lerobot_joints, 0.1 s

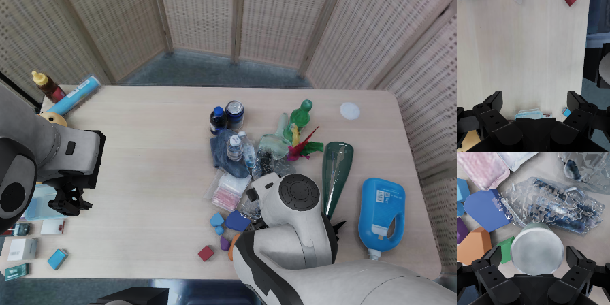R joints 6 -10 15 -172 7 159 -60, 287 -155 77, -4 -1 -100, 48 -88 -1, 85. L joints 0 -40 1 -155 0 113 45, 326 254 300, -2 -2 -100, -100 -2 2, 85. Camera 192 -26 854, 36 -1 -93, 3 -100 2
{"right_j1.pos": 6.3, "right_j2.pos": -10.5, "right_j3.pos": 14.6, "right_j4.pos": -171.6, "right_j5.pos": 7.5, "right_j6.pos": 158.8, "right_j7.pos": -60.0, "right_grip.pos": 100, "left_j1.pos": 0.2, "left_j2.pos": -39.7, "left_j3.pos": 0.9, "left_j4.pos": -154.6, "left_j5.pos": -0.5, "left_j6.pos": 113.4, "left_j7.pos": 45.1, "left_grip.pos": 100}

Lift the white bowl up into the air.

{"right_j1.pos": 4.6, "right_j2.pos": -8.6, "right_j3.pos": 15.4, "right_j4.pos": -170.8, "right_j5.pos": 5.0, "right_j6.pos": 159.3, "right_j7.pos": -57.7, "right_grip.pos": 100, "left_j1.pos": 0.2, "left_j2.pos": -39.7, "left_j3.pos": 0.9, "left_j4.pos": -154.6, "left_j5.pos": -0.5, "left_j6.pos": 113.4, "left_j7.pos": 45.1, "left_grip.pos": 100}
